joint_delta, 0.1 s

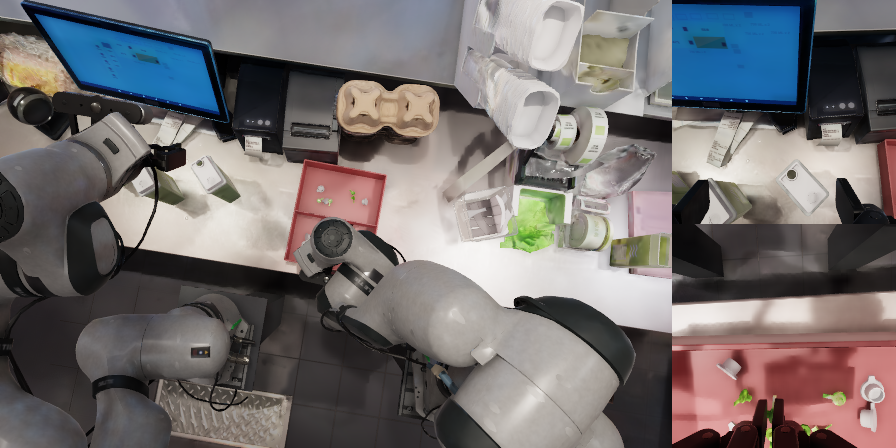R joints 42 10 10 -154 -9 163 -116, 235 23 40, 0 -1 -100, 7 100 -1, 9. L joints 8 -63 3 -162 -1 126 11, 348 366 395, 46 2 -89, 0 -100 -3, 89. Camera 183 15 1104, 11 2 -99, 16 -99 0

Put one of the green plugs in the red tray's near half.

R501541493521482524496492
